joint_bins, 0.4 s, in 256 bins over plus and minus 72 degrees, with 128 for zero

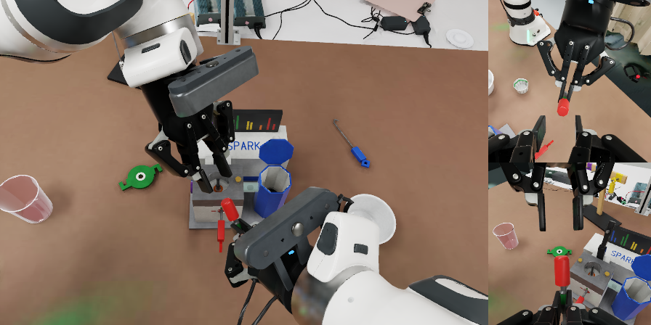R joints 24 -38 53 -152 -4 165 47, 183 -22 339, 60 45 -67, 60 -80 0, 10. L joints -21 1 -29 -107 -40 100 90, 237 19 404, -53 -40 -75, -73 66 17, 38. Camera 12 5 848, 49 -5 -87, 1 -100 7

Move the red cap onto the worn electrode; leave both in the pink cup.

128 128 128 128 128 128 128 0 127 128 127 125 127 133 128 109
